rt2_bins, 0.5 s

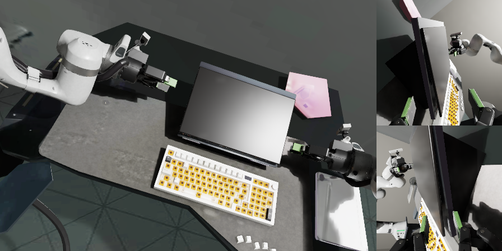R 575 -456 111, 19 94 -29, 39 -34 -85, 45. L 638 -11 150, 4 -98 -20, -45 -19 87, 88. Camera 0 3 864, 58 -10 -81, 17 -95 25

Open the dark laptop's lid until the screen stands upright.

0 107 135 124 117 129 124 124 120 133 149 128 128 127 0
